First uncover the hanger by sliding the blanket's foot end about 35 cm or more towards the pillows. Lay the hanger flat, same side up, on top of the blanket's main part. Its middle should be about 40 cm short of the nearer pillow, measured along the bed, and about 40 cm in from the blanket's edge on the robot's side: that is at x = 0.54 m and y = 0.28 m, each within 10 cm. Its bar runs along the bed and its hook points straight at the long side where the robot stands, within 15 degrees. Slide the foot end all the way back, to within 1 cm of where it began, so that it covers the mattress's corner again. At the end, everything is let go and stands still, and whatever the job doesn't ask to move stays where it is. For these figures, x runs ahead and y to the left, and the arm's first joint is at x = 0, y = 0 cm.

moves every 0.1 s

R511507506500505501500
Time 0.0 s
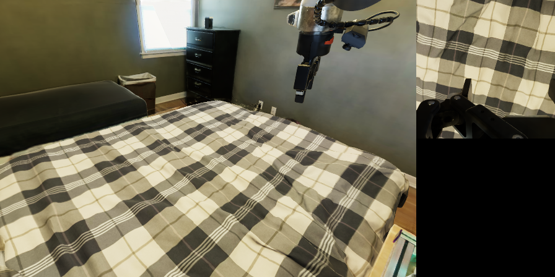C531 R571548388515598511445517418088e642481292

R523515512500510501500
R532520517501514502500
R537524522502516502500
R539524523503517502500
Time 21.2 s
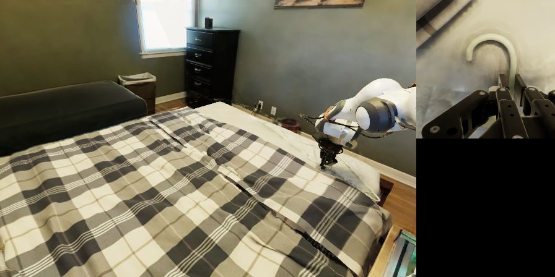C531 R670677474489599498499502600011e639550381

R502501503502501498487
R502501503502501498493
R502501502501501499493
R501501501501501499493
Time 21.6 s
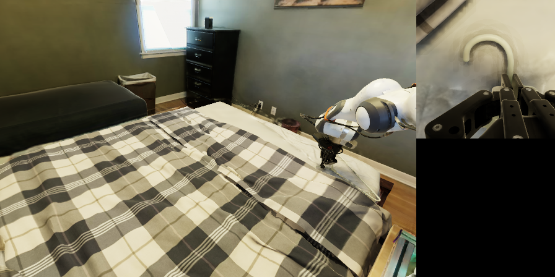C531 R670677475489599499500501600007e639550381

hold
hold
R500501498
R499501498
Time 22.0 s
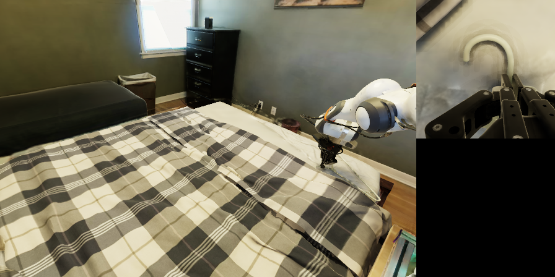C531 R670677475490599500500500600007e639550381

R499494498
R499486498
R499466498
R499446498
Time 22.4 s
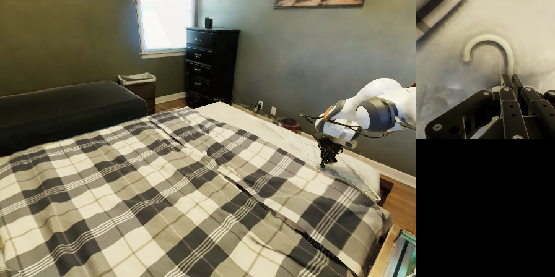C531 R670675476490600501500499600007e639548381

R499429497
R499420493
R498417488496500501493
R499419484495499500493
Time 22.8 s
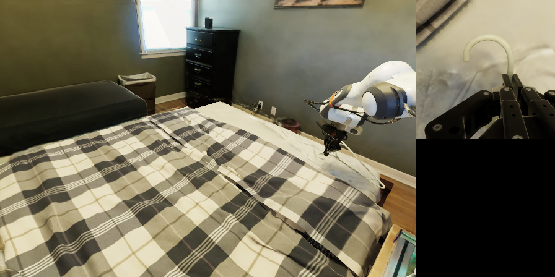C531 R670655479490599504500496600007e637538378

R499442482495499500493
R499464482495500500493
R500484482495500499493
R502495484495500499493
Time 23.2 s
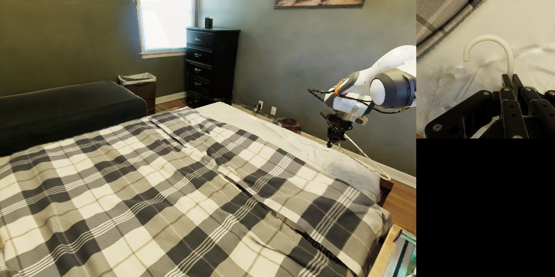C531 R670644478489599504501496600007e636530375

R503497486495499498493
R503495489496499498493
R502493492497500499493
R501492495
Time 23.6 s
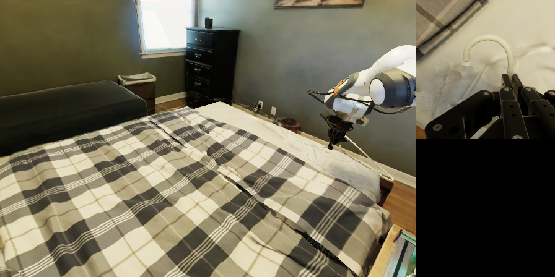C531 R670645475490600500500500600007e636529375

R500493497
R500496498
hold
hold
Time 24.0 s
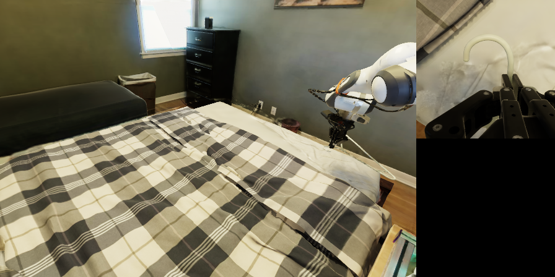C531 R670643475490599500500500600007e636528374

R500502500
R499502501
R500501502
R500501502
R500501502
R500501502
R500501502
R500501502
R489501492501494500493
R478501482501489499493
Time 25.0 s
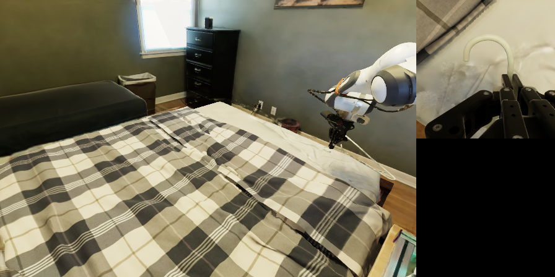C531 R669644474490599499499501600007e635527374

R469501474501485499493
R463498468502483500493
R461496464502481500493
R464494462502481500493
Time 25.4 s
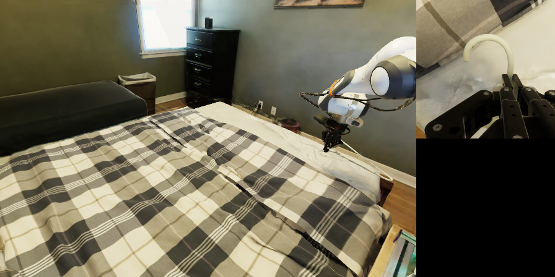C531 R659645467491600497484501599007e630521371

R465494460502481500493
R465494460503481501493
R467494461503482501493
R467494461503481501493
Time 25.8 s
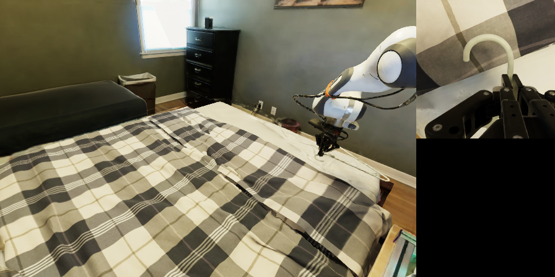C531 R647645457491600497467500594007e626513365

R467494461503481500493
R468494463503481500493
R467495463503481500493
R467495464503481500493
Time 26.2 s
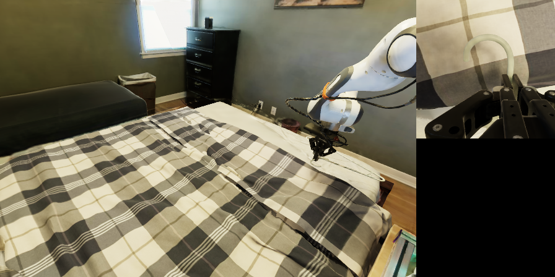C531 R636645447492600496451500587007e623507359

R469495465503482500493
R469494465503482500493
R469494465503481500493
R470494467503482500493
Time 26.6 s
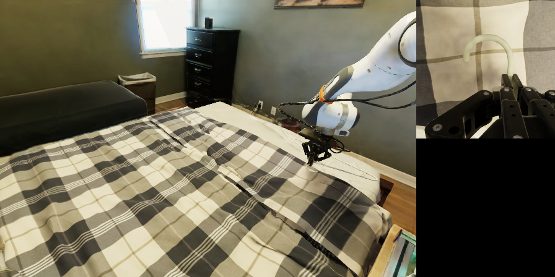C531 R625645437493600495437499577007e621502353

R470494467504482500493
R470494467504482500493
R470494468503482500493
R470494467503481500493
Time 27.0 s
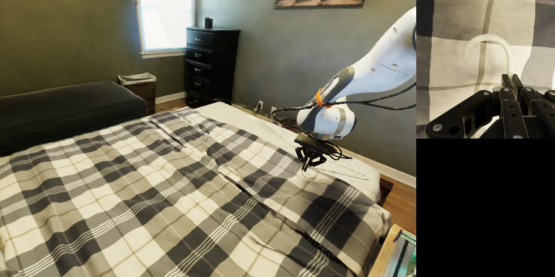C531 R615645427494600495424499565007e619498347

R469494468503481500493
R471494470504482501493
R470495470504482501493
R470495470504482501493
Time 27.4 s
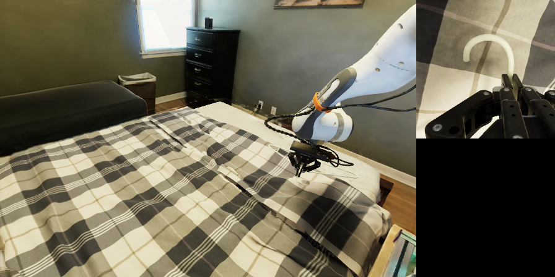C531 R604645417494600495414498551007e617495342

R471495471503482500493
R470495470503482500493
R470495471503482500493
R470495472503482501493
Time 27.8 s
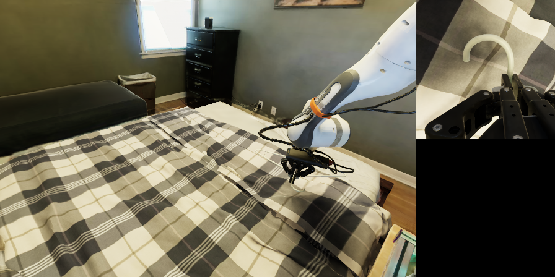C531 R593645407496600495407498536007e616492338

R470495472503482501493
R470495472504482501493
R471495474504482501493
R470496473504482501493
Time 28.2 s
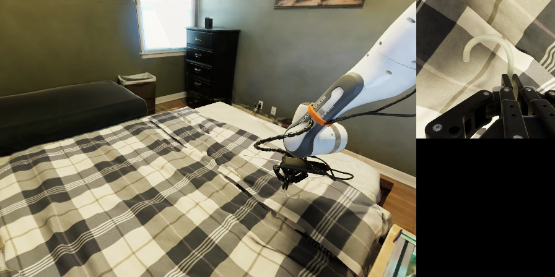C531 R583645397496600495402497519007e614491334

R469496473503482501493
R469496474503482501493
R468496474503482501493
R468496474503482501493
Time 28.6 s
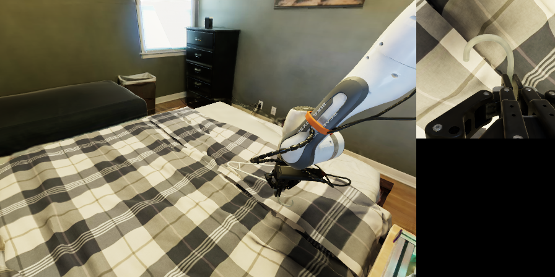C531 R574645389497600496400497504007e612490330

R469496475503482501493
R468496475503482501493
R467496475503482501493
R468497475503483501493
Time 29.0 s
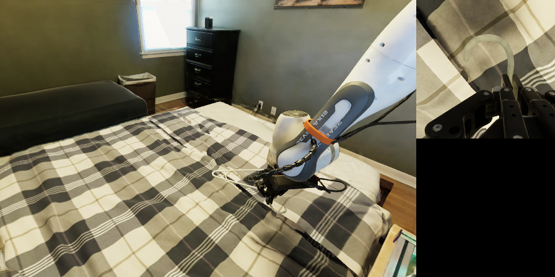C531 R562645378498600496401498483007e609490327

R467497475503483501493
R466497475503483501493
R466497476502484501493
R465498475502484501493
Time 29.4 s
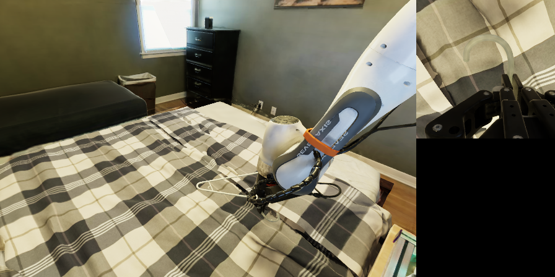C531 R552645368499600497406498466007e607490324

R463498476502484501493
R462498478502484501493
R461499478502484501493
R460500477502484501493
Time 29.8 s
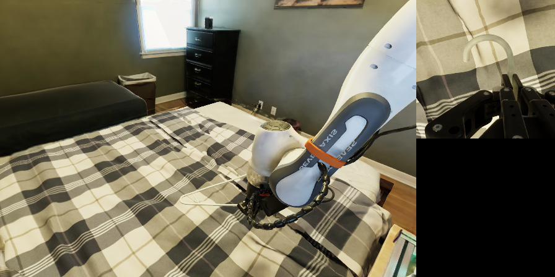C531 R544644359499600499412498452007e605490321

R460502478501484500493
R459504477501486500493
R459505477501488499493
R460506477500490499493
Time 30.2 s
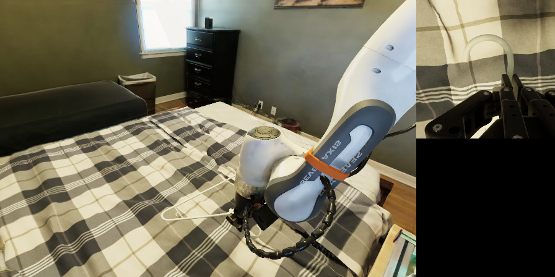C531 R532643349498600500422498437007e601491319

R460508477500494499493
R459511476
R460513477
R462522479
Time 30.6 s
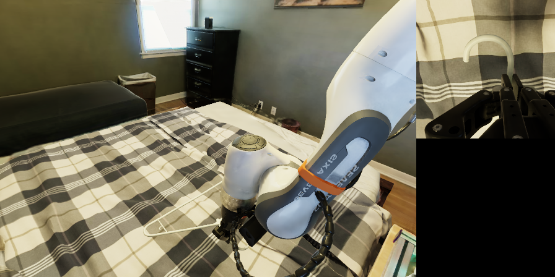C531 R522644340497600500426498433007e595493317

R464530481
R467535485
R472544491
R476550496
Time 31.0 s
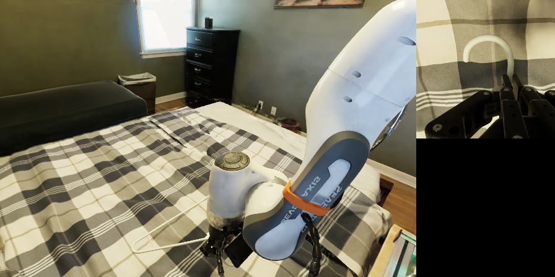C531 R515651333499600499426499433007e588498317

R479553501
R483553504
R484548506
R486541507
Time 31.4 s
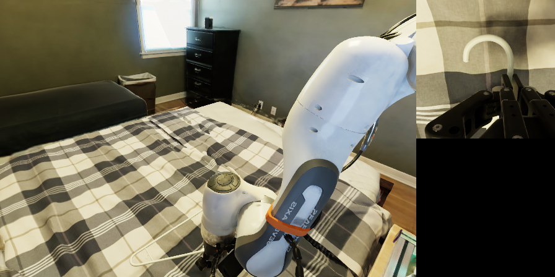C531 R513665331500600499426499433007e578508318

R486533507
R487527507
R488522507
R490518508
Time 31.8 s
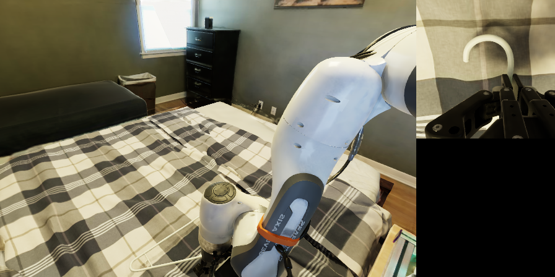C531 R511672330500600499425499433007e574513319

R491517508
R492516508
R492516508
R493517508
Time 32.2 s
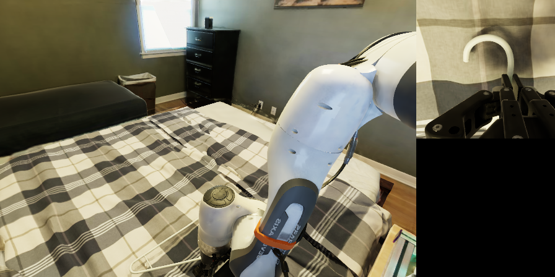C531 R511675330500600499425499433007e572515319

R493514508
R493511508
R493509508
R493507508
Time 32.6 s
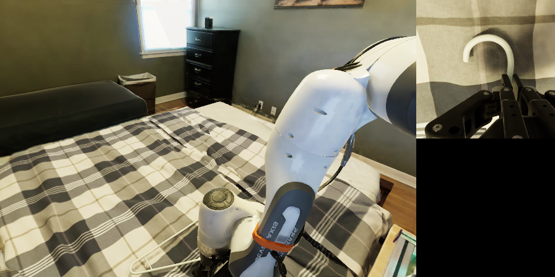C531 R511676331499600499425499434007e571517320

R494506507
R496505504
R498503502
hold
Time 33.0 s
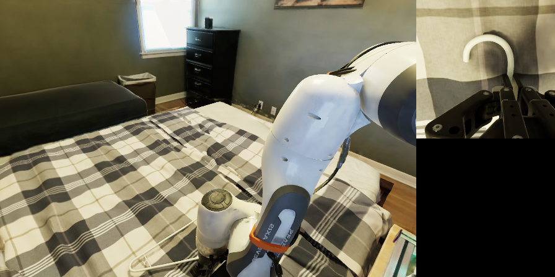C531 R509678332499600500425499434007e570519320

hold
R501498500
R501498500
R501498500
R501498500
R501498500
R501498500
R501498500
R501498500
R501498500500500499526
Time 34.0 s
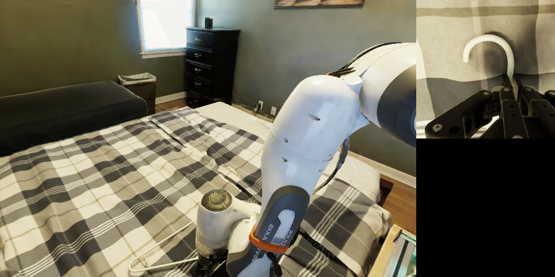C531 R509678332499600500425499434008e570519320

R501498500500500499526
R501498500500500499525
R501498500500500499516
R502499499500500499507
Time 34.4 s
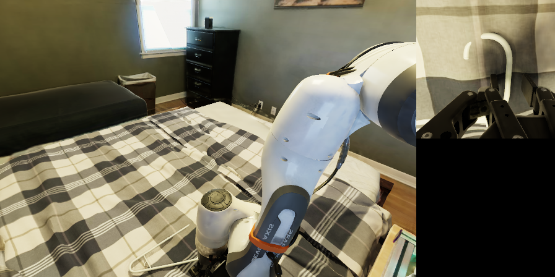C531 R509678332498600500425499434033e570519320

R502499499
R502500499
R502500499
R502500500
hold
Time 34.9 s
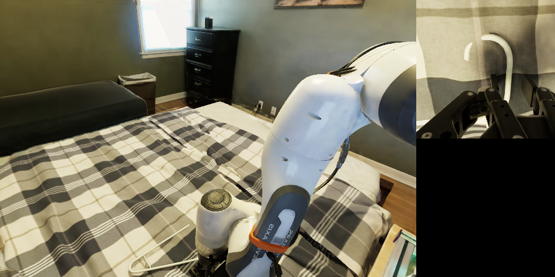C531 R509678332499600500425499434033e570518320

hold
hold
R500487500
R500475500
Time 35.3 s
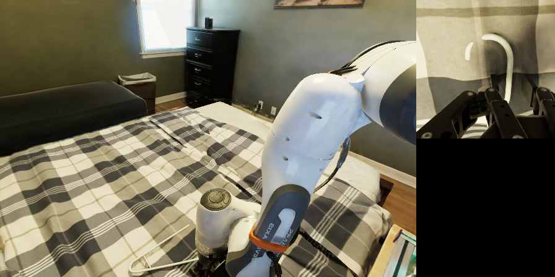C531 R509677333499600500425500434033e571517319

R506456504500504500500
R513441507500508500500
R525434512499515500500
R535433516499520501500
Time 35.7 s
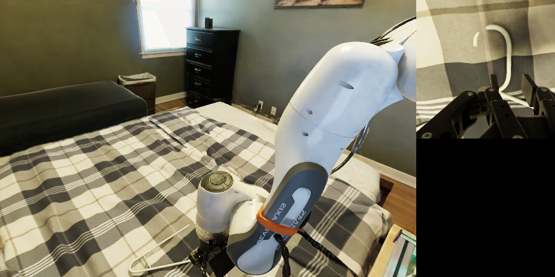C531 R510663336500600502419501441033e578508318

R543445519498521501500
R547459519498521501500
R546471517498519501500
R546483517498518501500
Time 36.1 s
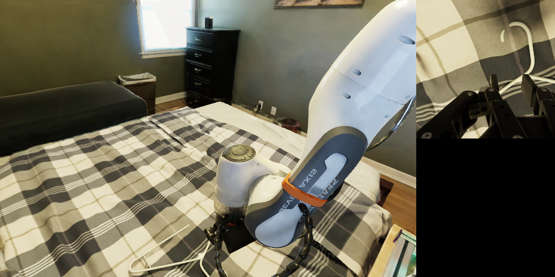C531 R522650342500600502409501458033e590497317

R546490518498518501500
R543494518498518501500
R542496520499518502520
R541496521499518503520
